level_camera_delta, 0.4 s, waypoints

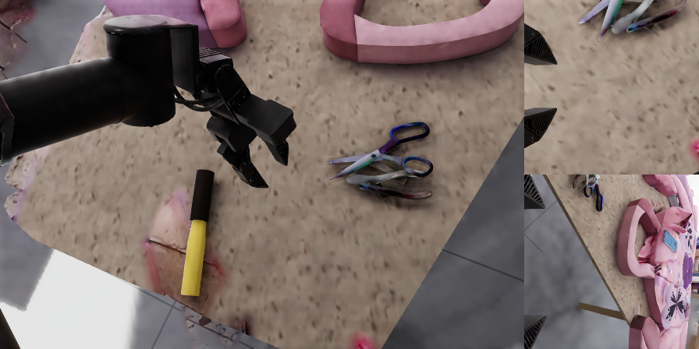R 456 542 85, -24 59 77, 96 0 29, 103. L -144 749 294, 18 95 -26, -64 -8 -76, 48. Camera 858, -20 92 35, 98 21 0

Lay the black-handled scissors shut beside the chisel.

L616499545489441500505
